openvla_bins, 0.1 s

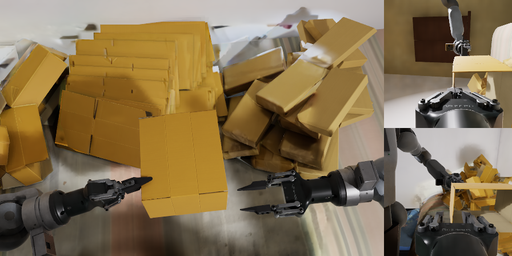R 107 145 735, -99 13 8, -8 -88 47, 39. L -87 105 720, 96 -30 0, 14 45 88, 2. Camera 995, 0 -47 -88

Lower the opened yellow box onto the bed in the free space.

127 128 128 127 127 128 99 128 128 128 128 128 128 0
